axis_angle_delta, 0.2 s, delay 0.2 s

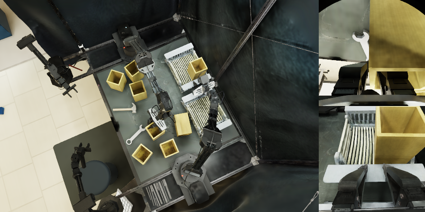R 289 38 100, -1 84 -54, 100 3 2, 30. L -122 -115 111, -55 -9 -83, 19 -98 -2, 7. Camera -143 -323 1426, 10 22 -97, 91 -41 0

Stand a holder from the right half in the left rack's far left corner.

right position: -0.9 0.0 -1.2; rotation: -0.71 0.44 0.55 1.8; gripper: 3.0
left position: 0.1 -0.3 6.2; rotation: -1.00 0.01 0.03 1.1; gripper: 0.0
